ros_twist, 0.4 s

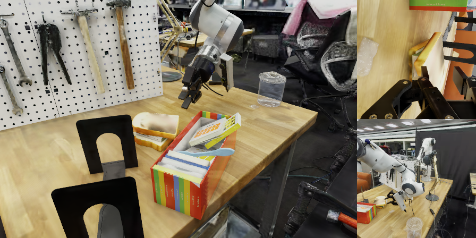R 618 62 84, -27 85 -45, -18 42 89, 40. Camera 125 516 393, 66 -57 -49, -67 -74 -3

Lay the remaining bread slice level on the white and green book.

twist: {linear: {x: 0.002, y: -0.005, z: 0.034}, angular: {x: -0.05, y: -0.02, z: 0.00}}
gripper: {position: 0.040}
